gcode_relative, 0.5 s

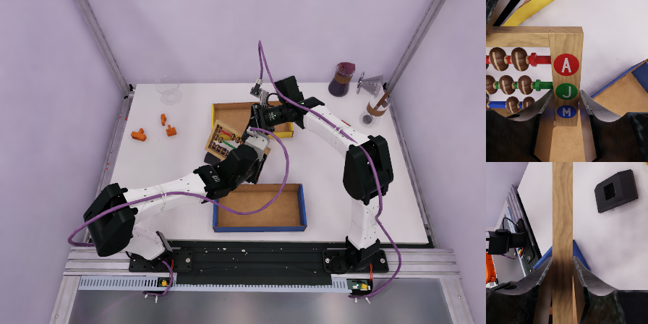R 359 36 187, 4 89 -46, 56 -40 -72, 20. L 269 -1 151, 71 -50 -50, -56 -83 2, 26. Camera -179 25 966, 49 2 -87, 1 -100 -2

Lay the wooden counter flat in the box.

T1 G91 G1 X0.1 Y0.1 Z0.3 A0.1 B-0.1 C0.1 S34.7
T2 G91 G1 X-0.8 Y-0.2 Z0.0 A0.1 B0.1 C-0.1 S0.0
